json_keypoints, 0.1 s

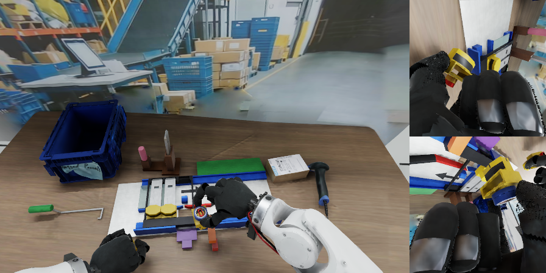R 342 -8 150, -22 80 -56, -96 -27 -1, 31, tips -16 -120 191, -13 -168 192, -19 -128 102, 4 -122 105, 16 -120 95. L 290 191 65, 40 17 -90, 59 -80 11, 42, tips -25 107 196, -26 166 200, -21 118 118, -1 113 120, 10 115 110. Camera 85 -14 684, 70 -1 -71, -2 -100 -1
{"right": {"points": [368.8, -103.4, 217.2, 366.9, -0.9, 150.0, 318.0, -14.6, 149.6], "thumb": [-16.2, -120.2, 191.1], "index": [-12.8, -167.9, 191.9], "middle": [-18.9, -127.7, 102.2], "ring": [4.0, -121.9, 105.0], "little": [16.2, -120.2, 94.8]}, "left": {"points": [242.6, 170.8, 173.0, 308.8, 165.7, 68.2, 271.9, 215.5, 61.1], "thumb": [-24.9, 107.3, 195.6], "index": [-25.7, 165.9, 199.5], "middle": [-20.6, 118.3, 118.5], "ring": [-1.4, 113.5, 120.0], "little": [9.9, 114.8, 110.2]}}

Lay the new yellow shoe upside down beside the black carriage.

{"right": {"points": [368.8, -103.6, 217.2, 360.6, -2.8, 149.9, 324.3, -13.0, 149.5], "thumb": [-17.1, -119.6, 191.4]}, "left": {"points": [254.2, 181.2, 182.0, 308.9, 167.7, 73.2, 273.0, 200.0, 62.4], "thumb": [-25.1, 107.1, 195.6], "index": [-26.0, 166.2, 199.6], "ring": [-1.4, 113.5, 119.9]}}
